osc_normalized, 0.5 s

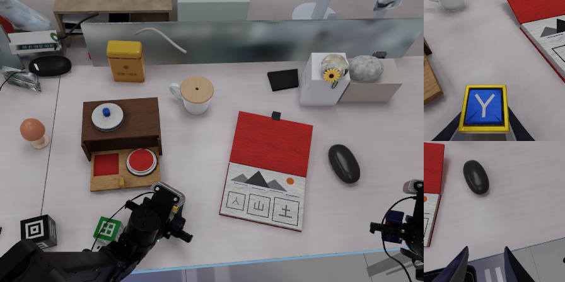R 233 -430 170, 63 -14 -77, -21 -98 0, 39. L 339 30 17, 72 -47 -51, -55 -84 -1, 38. Camera 30 15 865, 49 -9 -86, -7 -100 7

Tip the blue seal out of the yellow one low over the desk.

[0.000, 0.000, 0.000, 0.000, 0.000, 0.000, 0.08, 0.006, -0.003, 0.106, 0.000, 0.000, 0.000, 1.00]
